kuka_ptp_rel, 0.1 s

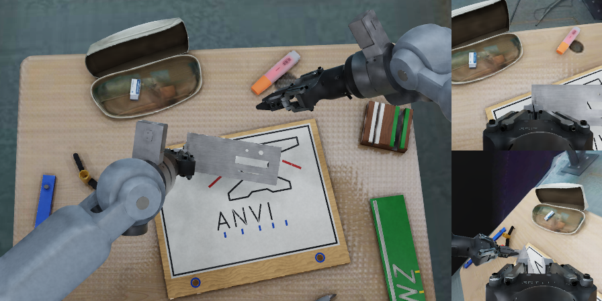R joints 18 47 -75 78 93 -32 -32, 519 -33 220, 3 77 -64, 67 -49 -56, 22. L joints 35 -46 23 -108 -93 41 -50, 469 112 115, 44 -22 -87, -24 -96 11, 2. Camera 110 50 1324, 28 -1 -96, -4 -100 0

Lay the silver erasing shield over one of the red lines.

R: GRIP(23.8)
L: PTP_REL {A1 -1.96, A2 -0.54, A3 1.60, A4 0.80, A5 -5.88, A6 -0.96, A7 -5.07}
L: GRIP(0.0)
